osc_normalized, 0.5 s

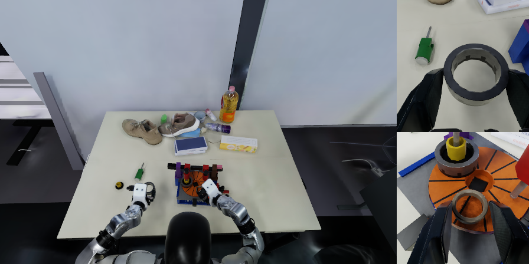R 324 -29 114, 56 65 -52, 76 -65 0, 34. L 305 208 127, 89 -4 -45, -5 -100 -1, 56. Camera -84 -17 987, 66 2 -75, 7 -100 3

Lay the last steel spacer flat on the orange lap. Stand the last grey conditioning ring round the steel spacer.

[0.000, 0.001, -0.003, 0.000, 0.000, 0.000, 1.00, 0.001, -0.004, -0.009, -0.008, 0.004, 0.002, 0.66]
